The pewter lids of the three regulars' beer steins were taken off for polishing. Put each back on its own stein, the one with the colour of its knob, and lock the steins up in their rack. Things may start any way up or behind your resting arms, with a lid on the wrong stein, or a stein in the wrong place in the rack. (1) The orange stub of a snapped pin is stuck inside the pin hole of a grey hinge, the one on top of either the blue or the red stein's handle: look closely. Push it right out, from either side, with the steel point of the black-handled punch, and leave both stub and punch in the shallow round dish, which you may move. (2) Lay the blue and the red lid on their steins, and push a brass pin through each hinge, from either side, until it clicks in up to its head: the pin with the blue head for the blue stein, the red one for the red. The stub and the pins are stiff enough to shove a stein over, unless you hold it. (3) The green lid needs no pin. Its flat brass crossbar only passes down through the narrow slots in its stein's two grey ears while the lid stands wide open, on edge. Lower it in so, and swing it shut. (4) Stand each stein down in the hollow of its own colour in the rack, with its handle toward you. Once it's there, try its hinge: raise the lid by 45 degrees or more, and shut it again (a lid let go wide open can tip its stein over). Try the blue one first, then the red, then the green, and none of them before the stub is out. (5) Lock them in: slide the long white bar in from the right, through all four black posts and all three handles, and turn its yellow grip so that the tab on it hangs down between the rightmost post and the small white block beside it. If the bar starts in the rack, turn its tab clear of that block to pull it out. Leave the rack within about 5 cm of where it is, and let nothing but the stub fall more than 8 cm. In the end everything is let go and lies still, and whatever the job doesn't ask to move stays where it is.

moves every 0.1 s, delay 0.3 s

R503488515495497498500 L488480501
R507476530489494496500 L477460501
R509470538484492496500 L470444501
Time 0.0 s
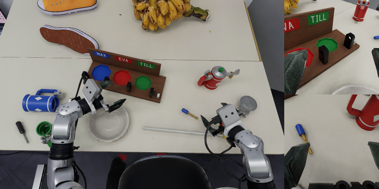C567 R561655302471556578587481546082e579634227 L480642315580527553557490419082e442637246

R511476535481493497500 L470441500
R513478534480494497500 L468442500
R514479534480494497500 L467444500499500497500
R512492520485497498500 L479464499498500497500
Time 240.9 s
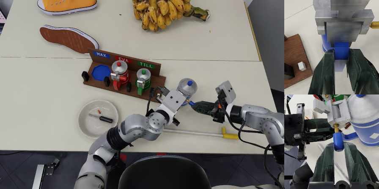C567 R541639300422550538562553558013e588612241 L531648307555555563575502434014e470638264

R509500496 L493502507501496502490
R509502496500500497490 L491502508501496502490
R509504495499500497490 L490503509501495503490
R510503494 L492503507501497502490
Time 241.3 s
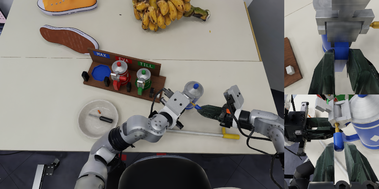C567 R545637296421547538560552560012e589611236 L535647304560553559571498430014e471638264

R510502495 L496503503
R508500495
R505499496 L502501498
R503500498 L502501498
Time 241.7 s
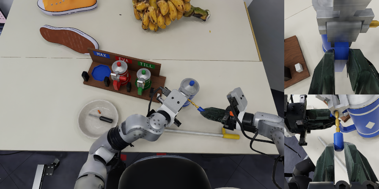C567 R547639295422549538562552560012e589610235 L532647307555554563575502434014e470638264

L501501498
hold
hold
hold
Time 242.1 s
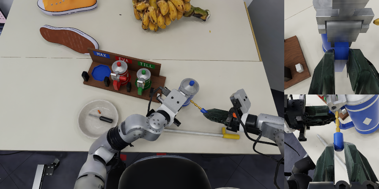C567 R549638294422550538562551560012e589610233 L532648307556554563574501433014e470638264

hold
hold
R499501499501497501490
R497501498501494501490
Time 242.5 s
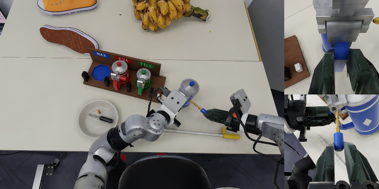C567 R549638293422550538562551560012e589610233 L532648306556554563574501433014e470638264

R498502499501496501490
R500502499
hold
hold
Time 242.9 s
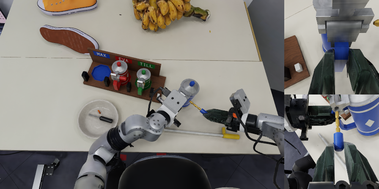C567 R548639293420549535559551563012e589610234 L532648306556554563574501433014e470638264

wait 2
R498500502
R497499503499499499490
R497499502
hold
